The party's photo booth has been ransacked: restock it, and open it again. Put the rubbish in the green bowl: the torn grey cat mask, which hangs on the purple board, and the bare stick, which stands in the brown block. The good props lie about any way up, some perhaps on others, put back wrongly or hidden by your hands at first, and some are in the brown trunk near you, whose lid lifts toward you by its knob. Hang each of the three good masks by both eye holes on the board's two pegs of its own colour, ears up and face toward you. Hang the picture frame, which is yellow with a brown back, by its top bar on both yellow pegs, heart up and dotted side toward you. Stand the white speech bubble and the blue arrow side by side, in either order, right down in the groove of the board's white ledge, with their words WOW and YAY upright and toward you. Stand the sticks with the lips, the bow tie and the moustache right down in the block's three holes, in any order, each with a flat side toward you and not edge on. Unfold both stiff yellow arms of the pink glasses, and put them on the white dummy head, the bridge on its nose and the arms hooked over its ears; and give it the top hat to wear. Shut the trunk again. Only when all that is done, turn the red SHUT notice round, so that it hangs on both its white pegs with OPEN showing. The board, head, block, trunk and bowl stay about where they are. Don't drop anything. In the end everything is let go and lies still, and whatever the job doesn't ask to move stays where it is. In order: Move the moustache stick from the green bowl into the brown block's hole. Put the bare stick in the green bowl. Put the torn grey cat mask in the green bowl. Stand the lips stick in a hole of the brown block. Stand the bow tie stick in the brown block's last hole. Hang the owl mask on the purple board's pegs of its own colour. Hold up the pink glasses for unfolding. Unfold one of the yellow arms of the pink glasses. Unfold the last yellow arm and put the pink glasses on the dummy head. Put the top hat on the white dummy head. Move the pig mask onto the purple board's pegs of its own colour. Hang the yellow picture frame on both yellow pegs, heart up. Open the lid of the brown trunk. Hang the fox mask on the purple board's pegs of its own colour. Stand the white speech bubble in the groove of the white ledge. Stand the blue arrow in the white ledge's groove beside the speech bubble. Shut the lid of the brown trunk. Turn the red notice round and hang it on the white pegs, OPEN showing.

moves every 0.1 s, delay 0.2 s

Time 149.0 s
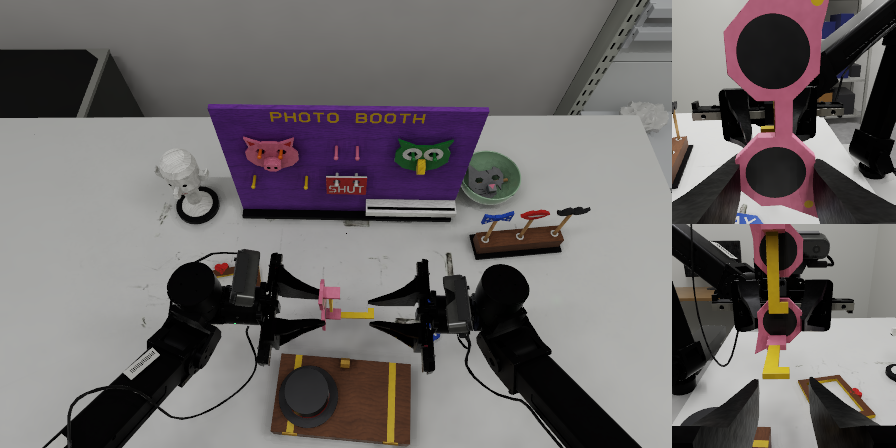C561 R511672307400501504504500600029 L497666306600500494494500400038

R480481502
R476480502
R475482502
R482488503
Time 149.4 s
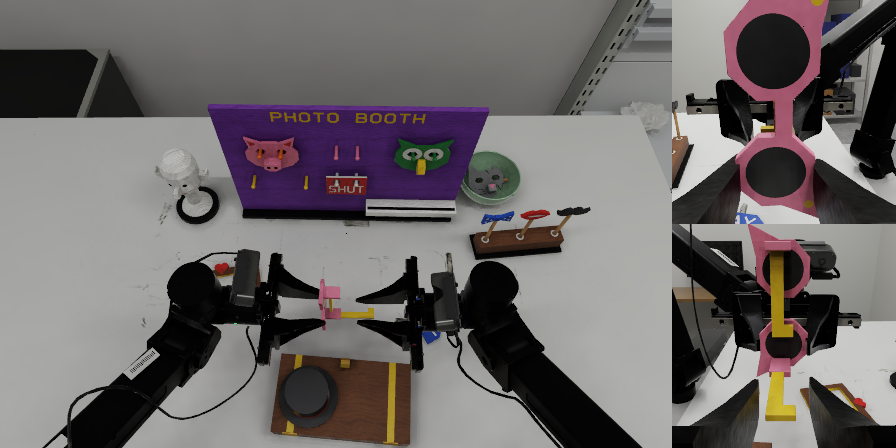C561 R505667306400501503503500600029 L497666306600500494494500400038

R489493503
R492496502
R492495501
R493495501
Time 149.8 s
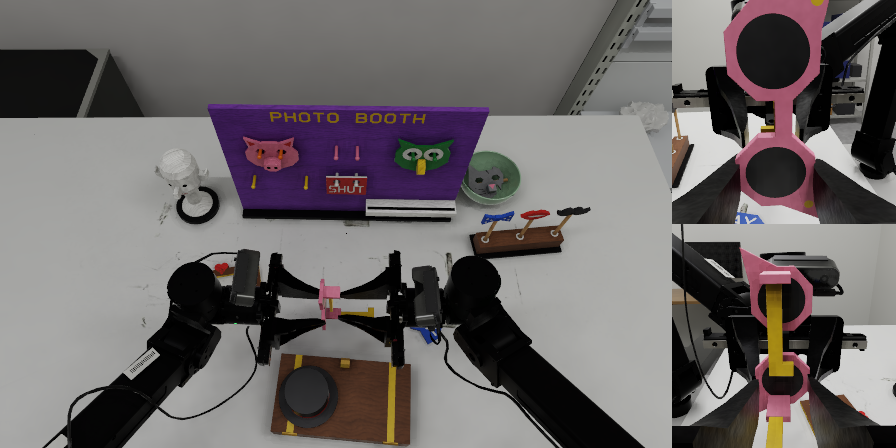C561 R499664307400501504504500600029 L497666306600500494494500400038

R495496502
R497497502500500501495
R498497502500500501495
R499497501501500501495
